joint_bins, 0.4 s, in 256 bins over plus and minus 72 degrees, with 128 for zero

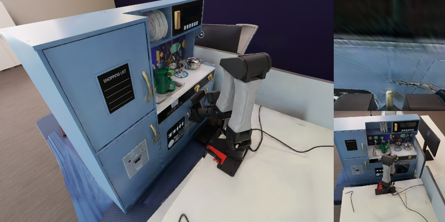R joints -35 98 10 53 -32 -20, 282 -102 -32, 88 3 -48, 4 -100 0, 8. Camera -58 464 599, 51 -56 -65, -77 -64 -6

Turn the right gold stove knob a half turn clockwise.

127 127 125 124 123 125 227
